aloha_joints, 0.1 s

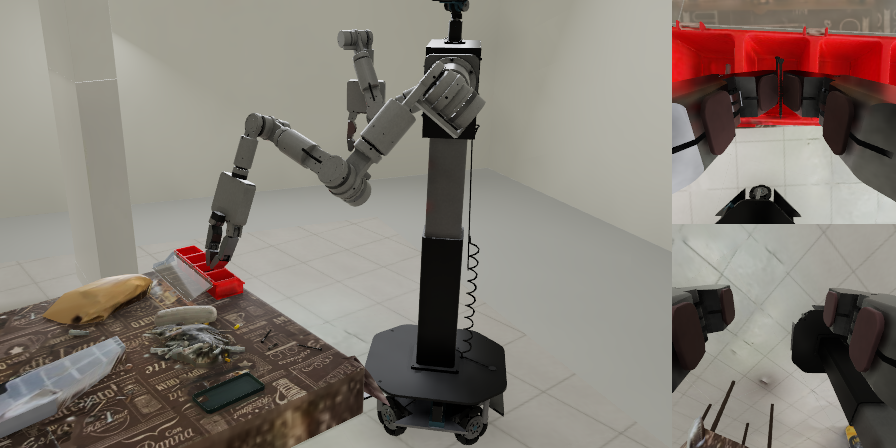R joints 154 -107 -62 -99 120 -143 -143, 353 -442 203, 0 2 -100, -100 3 0, 101. L joints -129 -70 136 -86 -20 99 -85, 663 514 51, 24 24 -94, 72 -70 0, 16. Torso joints 338. Base. Head 53 44. Camera -59 2255 864, 18 -92 -34, -98 -20 0
[-2.245, -1.216, 2.365, -1.502, -0.352, 1.723, -1.484, 0.16, 2.689, -1.862, -1.081, -1.730, 2.099, -2.496, -2.495, 1.00, 0.338, 0.000, 0.000, 0.000, 0.930, 0.767]

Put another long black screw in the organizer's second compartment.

[-2.245, -1.215, 2.365, -1.503, -0.350, 1.725, -1.485, 0.23, 2.689, -1.862, -1.081, -1.730, 2.099, -2.496, -2.495, 1.00, 0.338, 0.000, 0.000, 0.000, 0.930, 0.766]
